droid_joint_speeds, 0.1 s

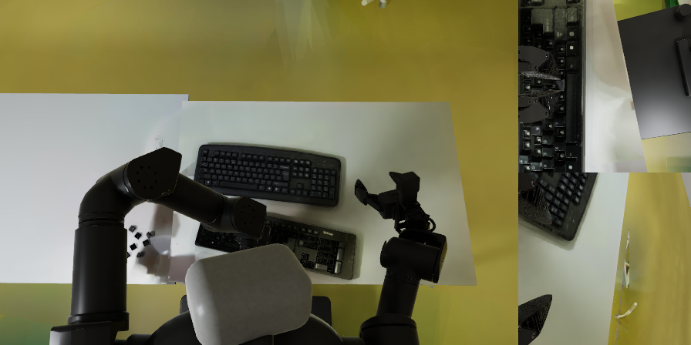R joints 7 -8 -19 -115 11 46 43, 479 -343 121, 77 21 -59, 25 -97 -2, 92. L joints -95 7 -139 -104 -13 3 -44, 289 -2 40, 0 0 -100, 21 98 0, 14. Camera 69 -24 1301, 33 1 -94, 1 -100 -1

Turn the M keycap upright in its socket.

[0.00, 0.00, 0.00, 0.00, 0.00, 0.00, 0.00, 0.00, 0.29, 0.26, 0.30, 0.06, -0.28, -0.12, -0.30, 1.00]
